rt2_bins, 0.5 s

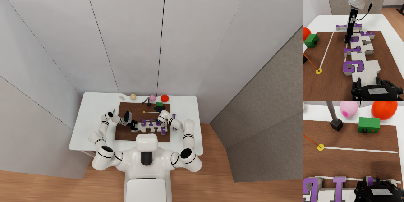R 418 -100 37, 28 1 -96, 5 -100 1, 31. L 347 108 57, 3 -65 -76, -100 -4 -1, 44. Camera -140 -18 1452, 48 0 -88, 3 -100 1

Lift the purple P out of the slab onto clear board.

0 128 128 126 128 129 129 254 128 128 128 128 128 128 74
